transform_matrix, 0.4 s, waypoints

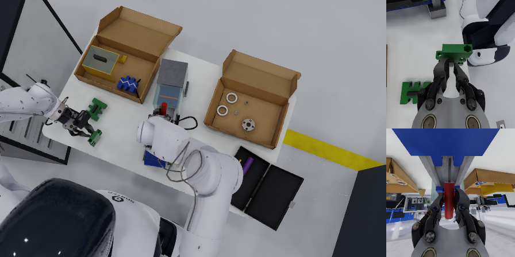R 469 48 146, 47 16 -87, -22 97 6, 23. L 304 303 83, -16 -77 -61, -99 14 8, 10. Camera 174 -186 1321, 24 9 -97, 36 -93 1
right matrix: -0.853 -0.222 0.472 0.469 -0.162 0.973 0.165 0.048 -0.496 0.064 -0.866 0.146; gripper: 0.023
left matrix: -0.021 -0.987 -0.158 0.304 -0.619 0.137 -0.773 0.303 0.785 0.082 -0.614 0.083; gripper: 0.010

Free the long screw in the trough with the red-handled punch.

right matrix: -0.852 -0.223 0.473 0.469 -0.163 0.973 0.165 0.048 -0.497 0.063 -0.866 0.146; gripper: 0.007
left matrix: 0.291 -0.957 -0.016 0.349 -0.732 -0.212 -0.648 0.263 0.616 0.201 -0.762 0.096; gripper: 0.000
